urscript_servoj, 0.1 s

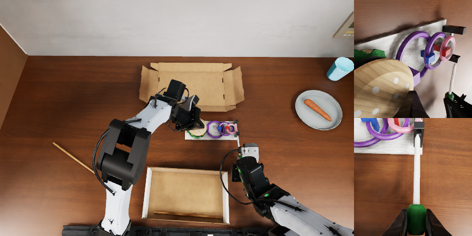R joints 30 70 14 8 20 21, 261 -164 40, 70 2 -71, 3 -100 0, 18. L joints -20 125 86 -33 43 -26, 387 -24 58, -5 -73 -68, -2 -68 73, 0. Camera 42 55 868, 42 2 -91, 2 -100 -1
servoj([0.5275, 1.2269, 0.2365, 0.1358, 0.3533, 0.3657]) # right
rq_move(207) # right
servoj([-0.3539, 2.1815, 1.4964, -0.5746, 0.7562, -0.4471]) # left
rq_move(255) # left

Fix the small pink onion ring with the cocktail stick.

servoj([0.5047, 1.2643, 0.2539, 0.1610, 0.3376, 0.3469]) # right
rq_move(212) # right
servoj([-0.3383, 2.1907, 1.4948, -0.5824, 0.7050, -0.4413]) # left
